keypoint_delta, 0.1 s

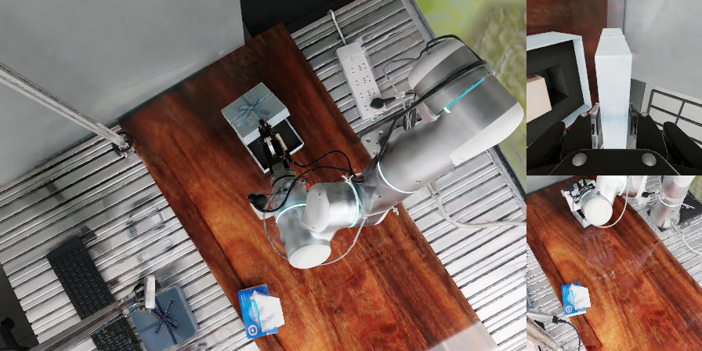R 4 1333 254, -24 55 80, -32 -82 47, 32. Camera 1503, 0 100 9, 100 0 0

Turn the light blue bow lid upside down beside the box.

R504490494500499501502507497
